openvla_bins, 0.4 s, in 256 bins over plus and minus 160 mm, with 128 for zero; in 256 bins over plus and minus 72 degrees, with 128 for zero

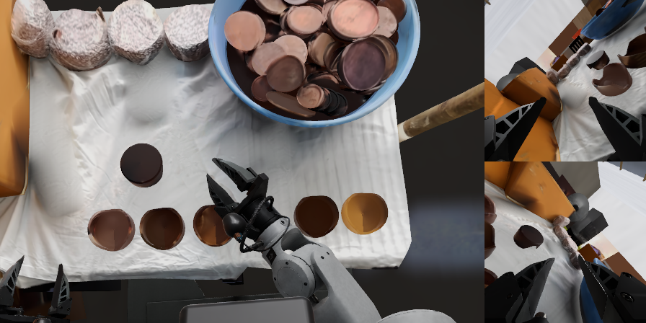R -55 17 952, -64 -67 37, 42 -72 -56, 47. L -379 194 926, 3 -89 45, 71 33 63, 79. Camera 1067, 0 -25 -97

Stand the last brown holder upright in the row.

73 131 138 146 147 83 145 128 128 128 128 128 128 247
